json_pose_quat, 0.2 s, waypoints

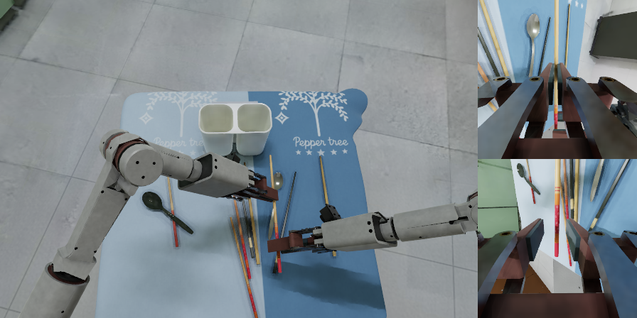R 457 47 106, 0 71 -71, 1 -71 -71, 29. L 556 61 104, 0 -70 -71, 1 -71 70, 4. Camera 370 145 718, 40 -4 -92, -4 -100 3
{"right": {"position": [0.457, 0.047, 0.106], "rotation": [0.382, -0.924, -0.003, -0.002], "gripper": 0.029}, "left": {"position": [0.556, 0.061, 0.104], "rotation": [0.379, 0.925, 0.005, -0.004], "gripper": 0.004}}

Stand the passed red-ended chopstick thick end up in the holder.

{"right": {"position": [0.457, 0.046, 0.105], "rotation": [0.382, -0.924, 0.000, 0.000], "gripper": 0.030}, "left": {"gripper": 0.000}}
